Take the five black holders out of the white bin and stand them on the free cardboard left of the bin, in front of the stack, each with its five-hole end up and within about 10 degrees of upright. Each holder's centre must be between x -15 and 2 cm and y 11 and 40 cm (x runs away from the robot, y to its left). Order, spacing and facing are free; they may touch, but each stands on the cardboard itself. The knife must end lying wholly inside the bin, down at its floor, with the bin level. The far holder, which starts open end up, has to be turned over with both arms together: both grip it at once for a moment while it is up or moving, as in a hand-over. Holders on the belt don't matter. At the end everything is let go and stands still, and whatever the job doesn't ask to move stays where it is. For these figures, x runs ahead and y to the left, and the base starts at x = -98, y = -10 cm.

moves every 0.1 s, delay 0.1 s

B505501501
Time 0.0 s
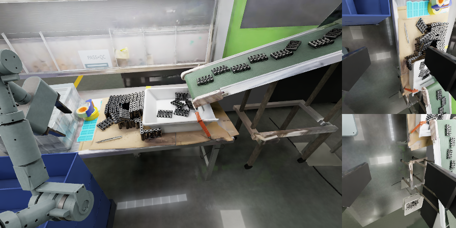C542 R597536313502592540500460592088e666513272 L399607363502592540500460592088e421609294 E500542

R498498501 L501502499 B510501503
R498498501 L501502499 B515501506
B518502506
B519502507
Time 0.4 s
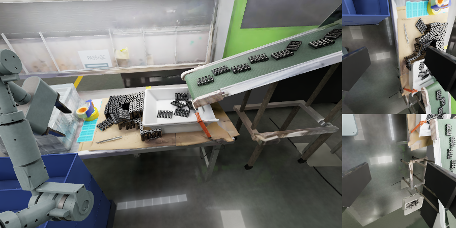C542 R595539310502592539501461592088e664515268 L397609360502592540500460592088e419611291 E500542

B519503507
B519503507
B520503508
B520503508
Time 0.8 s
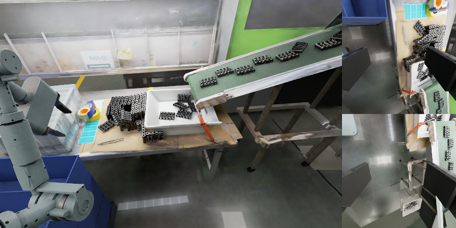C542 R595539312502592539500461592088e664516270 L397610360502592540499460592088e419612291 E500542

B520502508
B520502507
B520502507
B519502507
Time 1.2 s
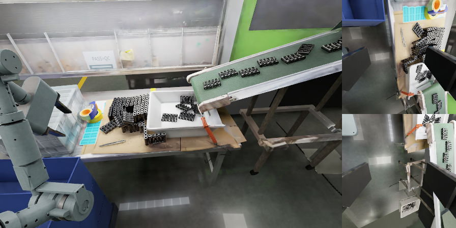C541 R598538313502592539500461592088e667515271 L400608362502592540499460592088e422611293 E500542

B519503508
B519503508
B520503508
B520503508
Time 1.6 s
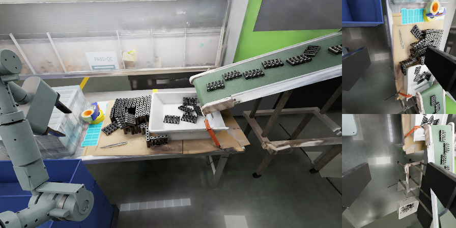C541 R596540313501592540500460592088e665517271 L398610361502592540499460592088e420613292 E500542

B520502507
B520502507
B519502507
B519502507
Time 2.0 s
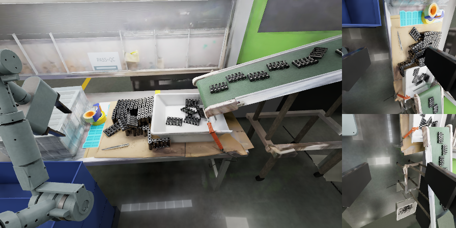C543 R596542308502592539500460592088e665519266 L398612357502592540499460592088e420615288 E500542

B519503508
B520503508
B520503508
B520502507
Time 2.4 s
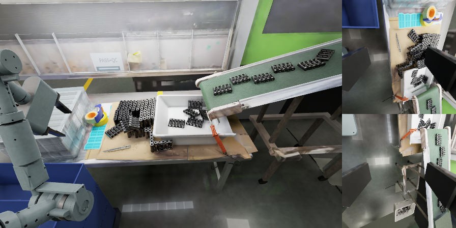C542 R597538313501592540499460592088e667515272 L399609360501592540498460592088e421611291 E500542

B520502507
B520502507
B519502507
B519503508
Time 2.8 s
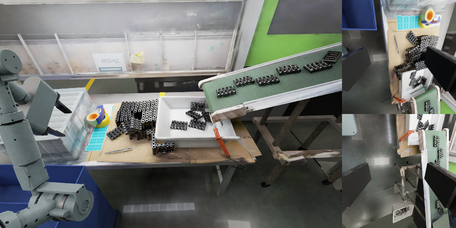C541 R596538312502592539500460592088e665515271 L398608362502592540499460592088e420611293 E500542

B519503508
B520503508
B520502508
B520502507
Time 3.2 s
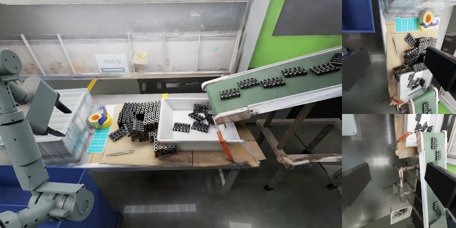C541 R593543312502592539501460592088e662520270 L395614362502592540500460592088e417616293 E500542

B520502507
B520502507
B520503507
B520503508
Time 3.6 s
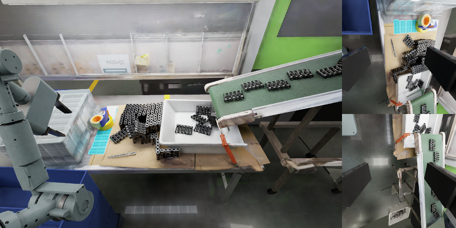C541 R599540320501592540498460592088e669517280 L400610364501592540497460592088e423613295 E500542

B519503508
B519502508
B519502507
B519502507
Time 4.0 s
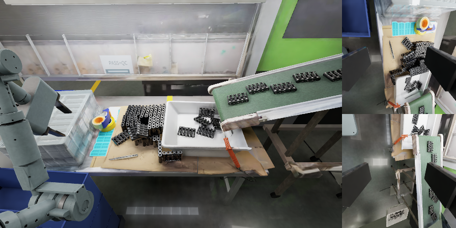C542 R595539313501592540498460592088e665516273 L396609359501592540498460592088e419612290 E500542

B520502507
B520503508
B520503508
B520503508
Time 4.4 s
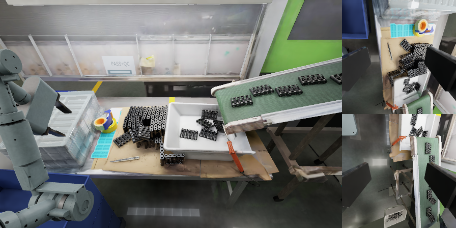C542 R595539314502592540500460592088e664516272 L397609362502592540499460592088e419612293 E500542

B520502508
B520502507
B520502507
B520502507
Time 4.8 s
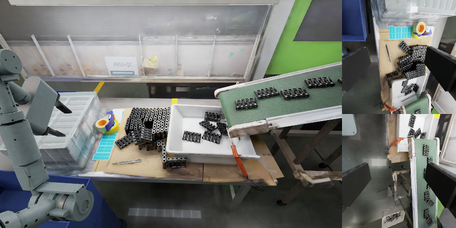C542 R595539312502592540500460592088e664516271 L397610361502592540499460592088e419612292 E500542

B519502507
B519502508
B519502508
B520503508
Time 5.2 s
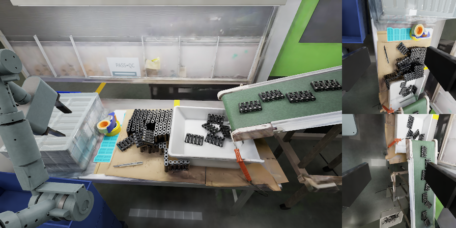C541 R596538312501592540500460592088e665516271 L398609360501592540499460592088e420611291 E500542

B520503507
B520503507
B520502507
B520502508
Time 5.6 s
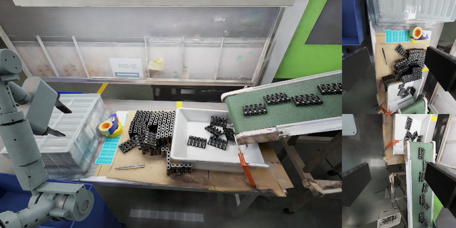C543 R596541308503592539503460592088e664518265 L400612363503592540502460592088e420614293 E500542

B520502508
B520502508
B520502508
B519502507
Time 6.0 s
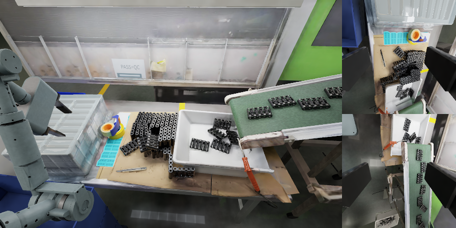C541 R595532316501592540499460592088e664509275 L396603363501592540498460592088e419605294 E500542

B519503507
B519503507
B520503507
B520502508
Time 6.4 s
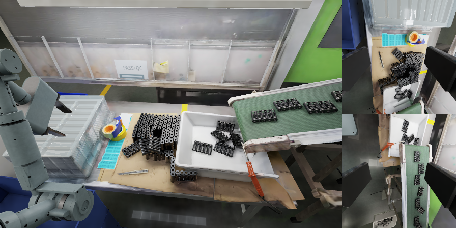C542 R597544312502592540500460592088e666521270 L399614360502592540499460592088e421616291 E500542

B520502508
B520502508
B520502508
B520502507
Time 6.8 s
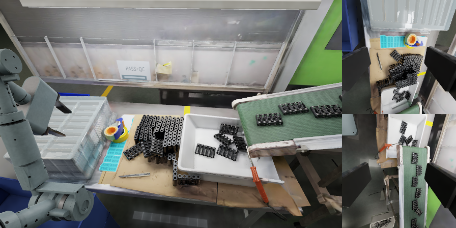C542 R594541310502592540500460592088e663518268 L396611359502592540499460592088e418613290 E500542

B520502507
B519502507
B519502507
B519503508
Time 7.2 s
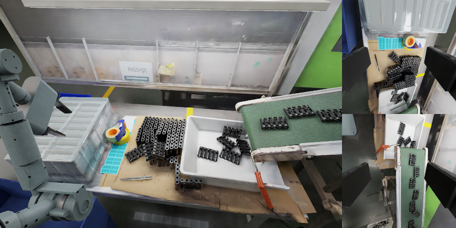C541 R599537314501592540500460592088e668514272 L401608362502592540499460592088e423610293 E500542

B520503508
B520503508
B520502508
B520502507
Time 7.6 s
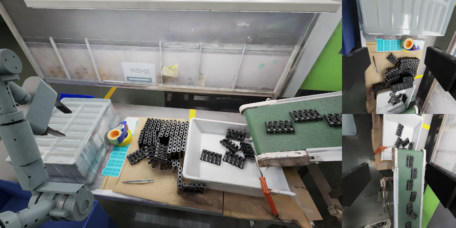C542 R597542314501592540499460592088e667519273 L399612361501592540499460592088e421614293 E500542

B520502507
B520502507
B520502507
B520502508
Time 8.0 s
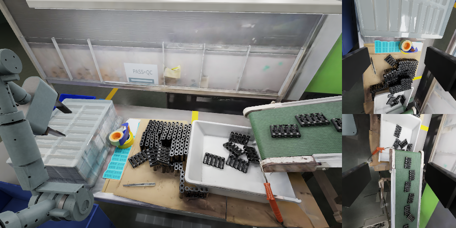C542 R594544313502592540500460592088e663521271 L396615362502592540500460592088e418617293 E500542

B519502508
B519502508
B519502508
B520502507
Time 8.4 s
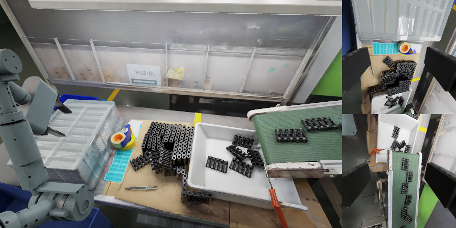C542 R596540311501592540499460592088e666517270 L397611356501592540498460592088e420613288 E500542

B520502507
B520502508
B520502508
B520502508
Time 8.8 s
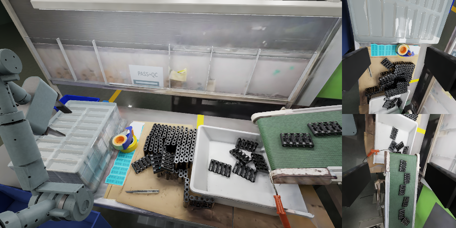C542 R596538311501592540499460592088e665515270 L398609358501592540498460592088e420611289 E500542

B520503507
B520503507
B520503507
B520502508
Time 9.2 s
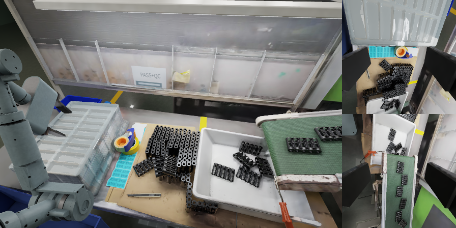C542 R595539313502592540500460592088e664516271 L397609362502592540499460592088e419612293 E500542

B520502508
B519502508
B519502508
B519502507
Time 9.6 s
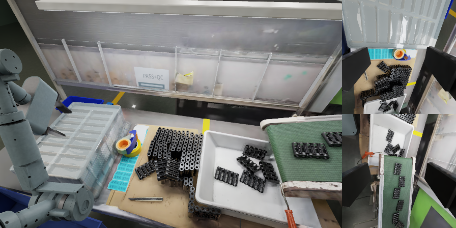C542 R596539313501592540499460592088e665516272 L397610360501592540498460592088e420612291 E500542

B520502507
B520502507
B520502507
B520502508
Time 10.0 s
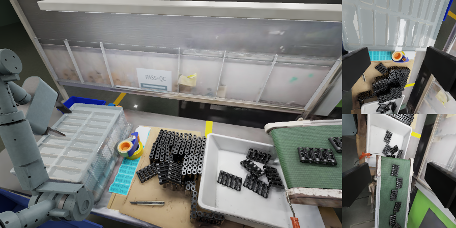C542 R596536314501592540499460592088e665513273 L397607361501592540498460592088e420609292 E500542

B520502508
B520502508
B520502508
B520502507
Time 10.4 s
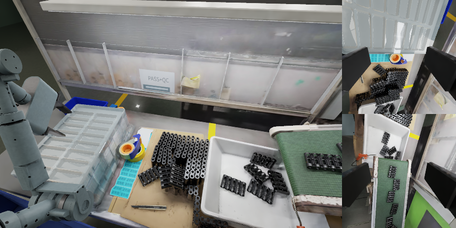C541 R595540311502592540500460592088e665518269 L397611360502592540499460592088e419613291 E500542

B520502507
B520502507
B515502505
B510501503
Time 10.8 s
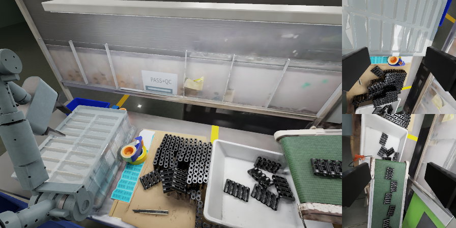C542 R595542313501592540500460592088e665519272 L397612361501592540499460592088e419615292 E500542

hold
hold
hold
E397626
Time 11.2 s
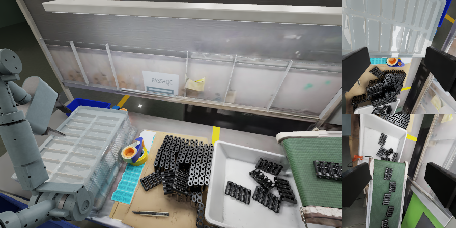C541 R595538313502592540500460592088e664515271 L397609361502592540499460592088e419611292 E500542

E397626
E440583
E486523
hold
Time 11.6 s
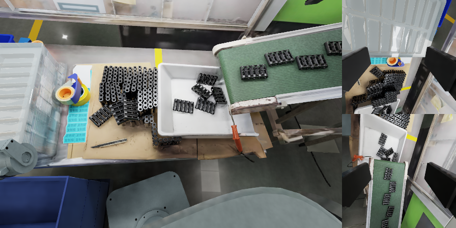C564 R570535336489592538471460587088e649512319 L367605319489592538470460587088e410608261 E480567

hold
R491510497499500500472
R482520493498500500472
R470535488496500500488
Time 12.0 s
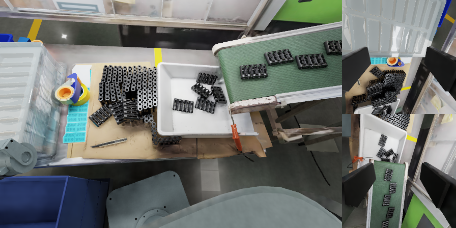C564 R567537336488592537471461587067e647512320 L367605319489592538470460587088e410607261 E480567

R461546485494500500500
R459550484494500499500
R459550484494500499500
R459550483494500500500
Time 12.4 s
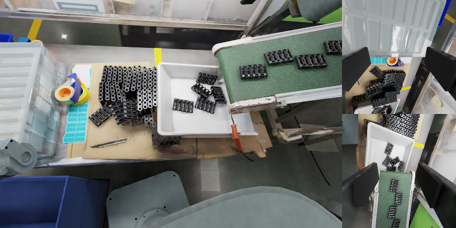C564 R551556330488595530472468590061e636516327 L367605319489592538470460587088e410607261 E480567

R459550483494500500500
R459550483494499499500
R458550483494499499500e460515514
R458549483494500500500e460516512
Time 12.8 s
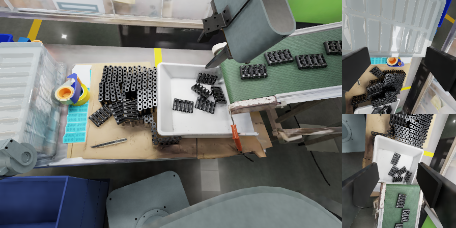C564 R533576323488597522472475593061e621523335 L367605319489592538470460587088e410607261 E479567

R459549483494500500500
R459550483494500499500
R458550483494500499500
R458550482494500500500
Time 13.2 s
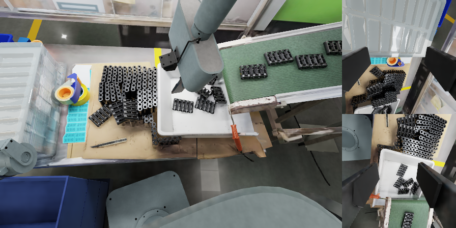C564 R515597317488598514473483595061e604533339 L367605319489592538470460587088e410607261 E479567

R459550482494500500500
R459550482494500500500
R459549482494500500500
R459550482494500499500
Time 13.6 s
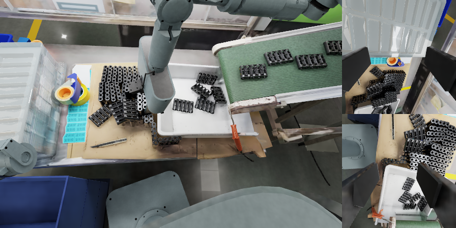C564 R497618310487599506473491596061e587546339 L367605319489592538470460587088e410607261 E479567

R459550482494500499500
R460551483495500500500
R462552485496500500500
R465554486
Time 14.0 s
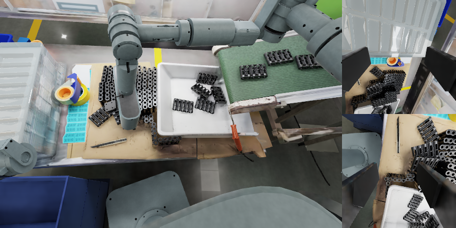C564 R481636305487599499474498597061e573559336 L367605319489592538470460587088e410607261 E479567

R466556487498500500500
R468557488
R469558490
R476546491
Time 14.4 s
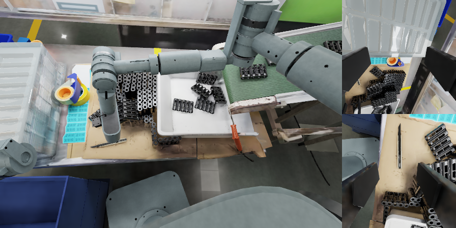C564 R467659300487599496474500597061e560573328 L367605319489592538470460587088e410607261 E479567

R483534493
R491517496
R498504498
hold
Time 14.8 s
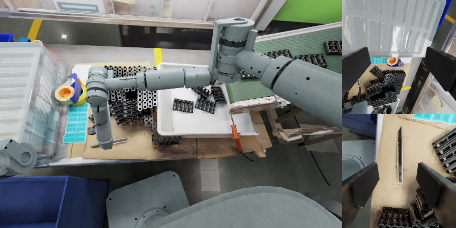C564 R459675298487599496474500597061e553582321 L367605319489592538470460587088e410607261 E479567

hold
hold
R499514501500500500479
R497527501500500501479
R497542501499500501493
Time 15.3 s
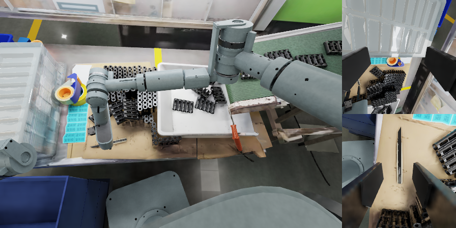C564 R458678298486599496474500597044e552584320 L367605319489592538470460587088e410607261 E479567

R496552501
R499543499499501500500
R500530498e501522487
R500519500e502517490
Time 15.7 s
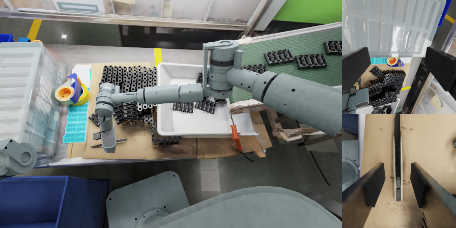C564 R457696299485599495475501597040e552593315 L367605319489592538470460587088e410607261 E479567

R501513498
R500505499500500501466
R500501500500500500466
R500500500500500500483
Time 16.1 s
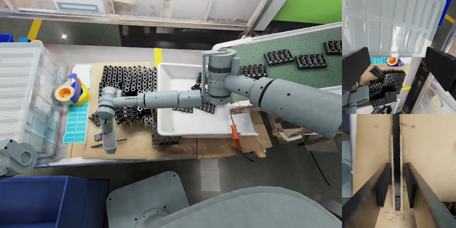C564 R457700299485599495475501597021e552596312 L367605319489592538470460587088e410607261 E479567

R500500500500500500490
R501500500500500500490
R500500500500500500490
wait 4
R501488499
R502475500
R503456501
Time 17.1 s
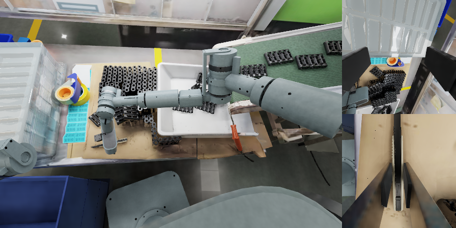C564 R457697298485599495474501597017e553595314 L367605319489592538470460587088e410607261 E479567

R505442501
R508441503
R511445504
R521455507500501500490e522484519
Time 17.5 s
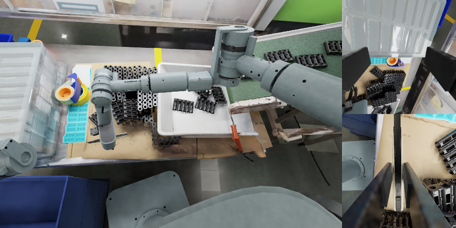C564 R461674298485599495474501597017e557585322 L367605319489592538470460587088e410607261 E479567

R529464509499502500490e529489519
R540477512499503500490
R546484514499503500490
R555493516498503500490
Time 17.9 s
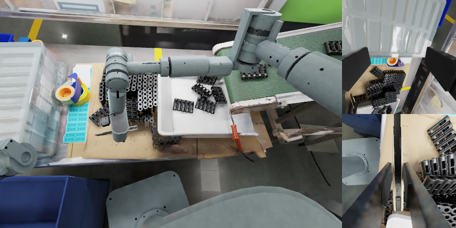C564 R474661302485599494477503597017e570580330 L367605319489592538470460587088e410607261 E479567

R560498517498504500490
R562500518498504499490
R562500517498504499490
R562500517498504500490
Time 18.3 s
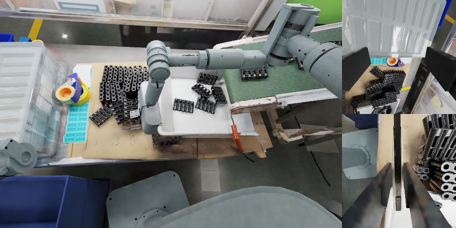C564 R499659308485599491482506598017e595577336 L367605319489592538470460587088e410607261 E479567

R562500517498504500490
R563501517498504499490
R563501517497504499490
R562500517497505499490
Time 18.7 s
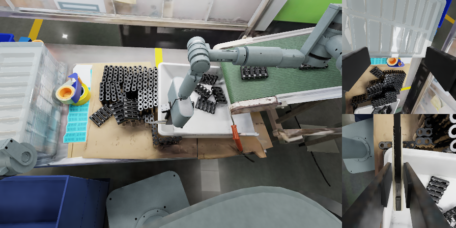C564 R525659314485598489487509599017e622574334 L367605319489592538470460587088e410607261 E479567

R562500517498505499490
R561501516498504500490
R560503516498504500490
R551514513498504499490
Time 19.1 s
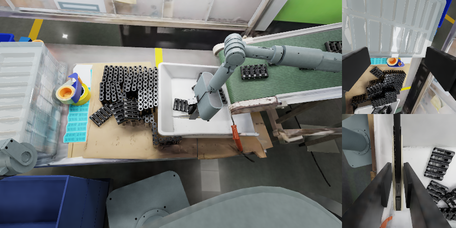C564 R550659321485598486493513599017e647568326 L367605319489592538470460587088e410607261 E480567

R541523510499503499490
R526538506
R515549503
R507554499
